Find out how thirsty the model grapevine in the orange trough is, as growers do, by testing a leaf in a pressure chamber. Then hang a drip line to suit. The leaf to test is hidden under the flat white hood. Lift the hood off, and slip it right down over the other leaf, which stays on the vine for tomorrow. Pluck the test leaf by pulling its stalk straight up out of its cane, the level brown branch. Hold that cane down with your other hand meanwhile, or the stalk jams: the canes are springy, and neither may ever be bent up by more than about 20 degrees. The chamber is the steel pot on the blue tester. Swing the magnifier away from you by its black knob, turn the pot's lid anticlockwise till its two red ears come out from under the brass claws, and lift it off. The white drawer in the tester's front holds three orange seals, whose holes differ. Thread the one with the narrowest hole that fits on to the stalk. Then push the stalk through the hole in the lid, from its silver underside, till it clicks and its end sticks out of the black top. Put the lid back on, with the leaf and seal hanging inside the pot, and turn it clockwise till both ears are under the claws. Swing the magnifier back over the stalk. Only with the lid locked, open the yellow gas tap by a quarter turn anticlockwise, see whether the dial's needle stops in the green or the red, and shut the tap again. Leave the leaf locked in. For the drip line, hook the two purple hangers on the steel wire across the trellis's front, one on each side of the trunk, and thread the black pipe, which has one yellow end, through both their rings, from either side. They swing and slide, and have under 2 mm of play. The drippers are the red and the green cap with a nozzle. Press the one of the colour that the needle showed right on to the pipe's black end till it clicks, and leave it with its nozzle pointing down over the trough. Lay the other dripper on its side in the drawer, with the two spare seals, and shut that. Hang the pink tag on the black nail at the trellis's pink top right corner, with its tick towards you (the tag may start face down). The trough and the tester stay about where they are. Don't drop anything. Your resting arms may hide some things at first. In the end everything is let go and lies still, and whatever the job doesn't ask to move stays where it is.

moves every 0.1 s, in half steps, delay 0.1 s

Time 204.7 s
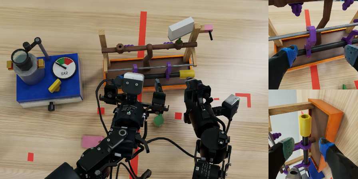C571 R529705324482547587511588455038e525663229 L498699325520542588598492481077e448663244

R496500492497480484500 L447496471492508504500e452494460
R492500492497482486500 L449490474492508502500e460492458
R490500492497478484500 L443484473492506502500
R492500490497480484500 L439484479496504506500
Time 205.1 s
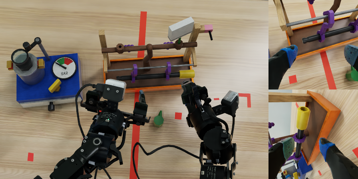C571 R528705321475551582528585456038e531663227 L487698319525549584597494475077e437662238

R494498494499480484500 L443484477494506504500
R492498494499478484500 L441484473492508502500
R494498496499480486500 L441484479494506504500e455474472
R492498494497476482500e536494502 L471490489e481488481
